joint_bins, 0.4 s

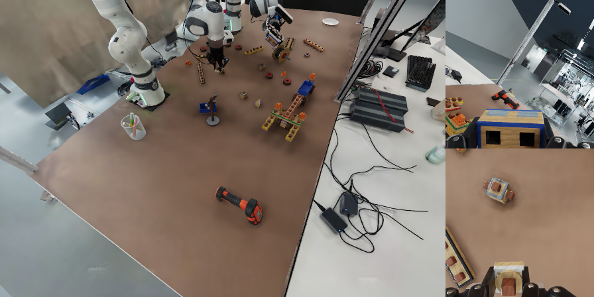R joints 23 -7 21 -154 31 148 -79, 279 -213 119, -11 22 -97, 99 13 -8, 31. L joints -29 30 -14 -107 -140 128 126, 539 -78 289, 32 -95 3, -79 -25 56, 64. Camera 821 -1087 765, -29 48 -83, 87 49 -2

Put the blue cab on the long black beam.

127 126 157 115 67 138 163 0 128 128 128 128 128 128 128 68
